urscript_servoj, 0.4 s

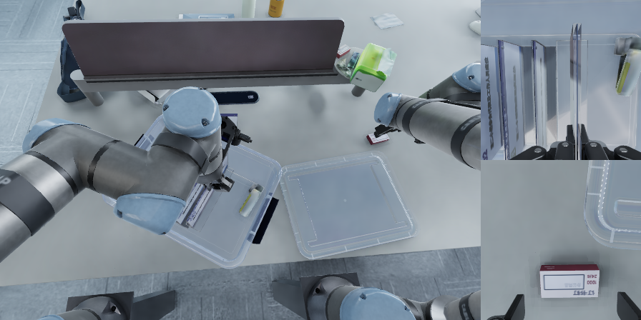R joints -109 -111 -113 -39 94 -211, 504 -593 55, 14 3 -99, -21 98 0, 86. L joints -116 -82 -121 -66 90 5, 308 10 176, 0 0 -100, -51 -86 0, 7. Camera 107 -30 757, 41 -7 -91, -7 -100 4
servoj([-1.8999, -1.9416, -1.9659, -0.6787, 1.6454, -3.6760]) # right
rq_move(4) # right
servoj([-2.0227, -1.4397, -2.1140, -1.1561, 1.5730, 0.0811]) # left
rq_move(234) # left

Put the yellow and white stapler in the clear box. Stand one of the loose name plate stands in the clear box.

servoj([-1.8954, -2.0229, -1.9821, -0.5850, 1.6443, -3.6709]) # right
rq_move(2) # right
servoj([-2.0240, -1.5468, -2.2411, -0.9224, 1.5733, 0.0794]) # left
rq_move(255) # left
